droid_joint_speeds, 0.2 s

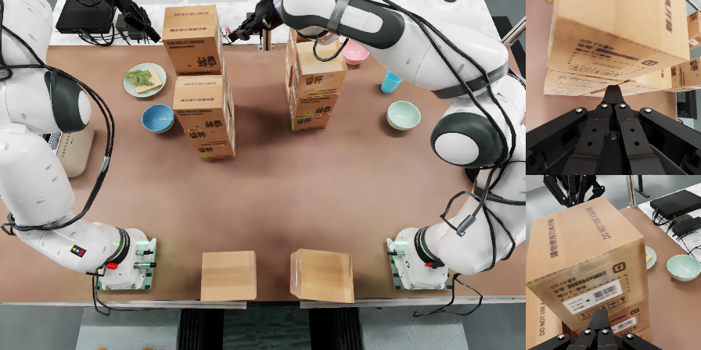R joints 31 30 14 -75 41 140 -50, 575 112 438, 11 79 -61, 94 -28 -20, 0. L joints -28 29 39 -69 -53 64 76, 575 347 439, -37 -58 -72, -87 -6 50, 1. Camera -96 15 1025, 36 1 -93, 0 -100 -1

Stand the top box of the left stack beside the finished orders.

[0.15, 0.24, -0.04, 0.35, -0.15, -0.03, 0.20, 1.00, -0.02, 0.07, -0.07, 0.11, -0.06, 0.04, -0.12, 1.00]
